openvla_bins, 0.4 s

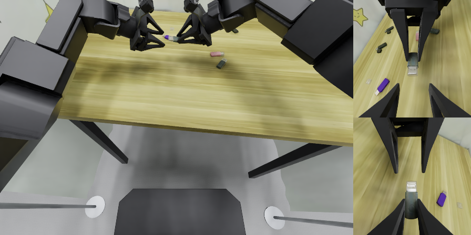R 13 -259 511, -82 16 55, -7 -98 17, 18. L -51 -253 502, 82 3 58, 9 98 -18, 42. Base. Camera 395, 1 -50 -87

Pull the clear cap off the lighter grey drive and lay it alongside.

129 127 128 128 128 128 0 133 129 129 128 128 131 107 128 128 128
